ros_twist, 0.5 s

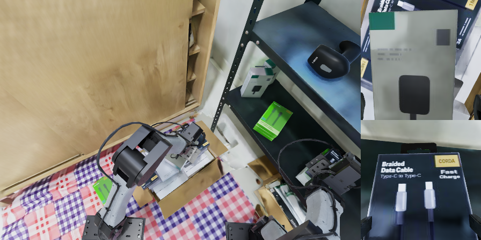R 219 -506 511, 49 -63 -60, -79 -62 2, 83. L 345 14 316, 31 -6 -95, -51 -85 -11, 98. Camera -8 31 1226, 49 1 -87, 4 -100 2

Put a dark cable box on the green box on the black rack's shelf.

right_twist: {linear: {x: 0.010, y: -0.028, z: -0.016}, angular: {x: 0.01, y: 0.00, z: 0.01}}
right_gripper: {position: 0.061}
left_twist: {linear: {x: 0.000, y: 0.000, z: 0.000}, angular: {x: 0.00, y: -0.01, z: 0.00}}
left_gripper: {position: 0.098}
